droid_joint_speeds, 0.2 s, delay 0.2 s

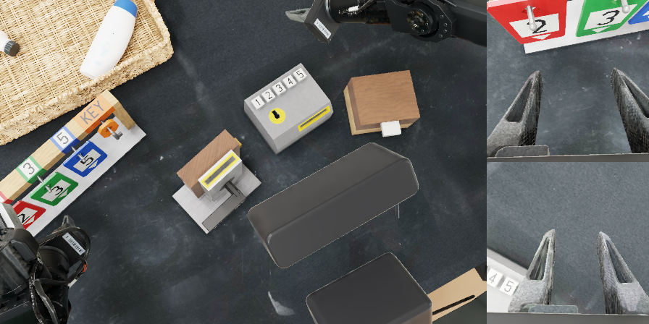R joints 15 97 -92 16 5 -22, 500 -197 149, 64 33 -70, 54 -84 9, 39. L joints -4 71 -55 8 7 -8, 373 305 122, 61 1 -79, 9 -99 6, 61. Camera 199 76 817, 18 -10 -98, -49 -87 0

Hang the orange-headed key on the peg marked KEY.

[-0.10, -0.01, 0.00, 0.04, 0.07, -0.04, 0.58, 0.00, 0.00, 0.00, 0.00, 0.00, 0.00, 0.36]
